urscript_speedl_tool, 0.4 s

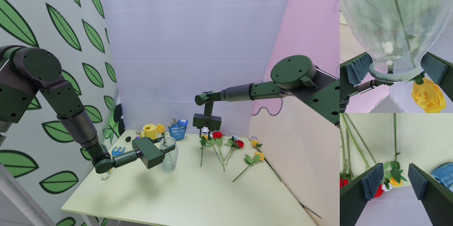R 223 448 618, 5 99 13, -94 0 34, 43. L -13 380 463, 77 15 62, -63 0 78, 77. Base. Camera 557, 0 42 91, 100 0 0

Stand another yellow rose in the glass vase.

speedl(in_tool([-0.007, 0.002, 0.016, 0.00, 0.01, 0.00]), a=5) # right
rq_move(129) # right
speedl(in_tool([0.000, 0.000, 0.000, 0.00, 0.00, 0.00]), a=5) # left
rq_move(60) # left
set_base([0.000, 0.000, 0.000])
